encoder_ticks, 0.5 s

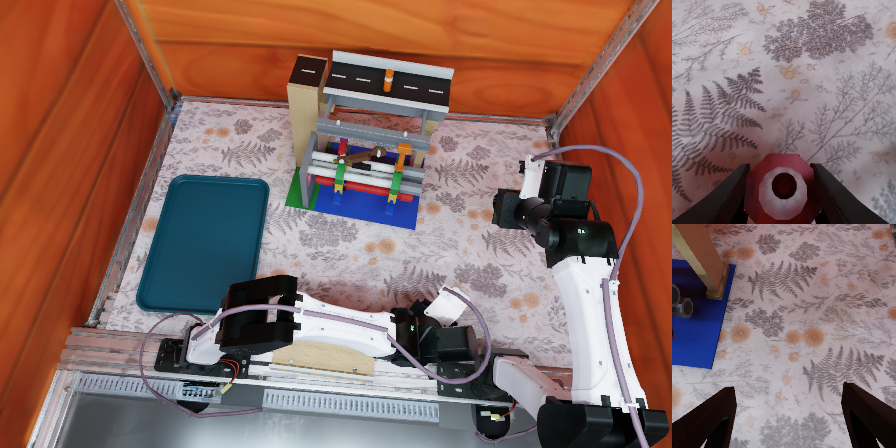R joints 2 62 67 -51 0 0, 309 -306 253, 69 0 -73, 0 -100 0, 59. L joints -88 120 86 -24 -36 -42, 125 -194 82, 60 -40 -69, -57 -82 -2, 34. Camera -135 19 940, 47 2 -88, 8 -100 2
2074,2755,2805,1473,2052,2049,59,1052,3415,3031,1770,1640,1574,34

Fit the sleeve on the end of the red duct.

2074,2755,2805,1473,2052,2049,60,1037,3302,3006,1646,1656,1564,0
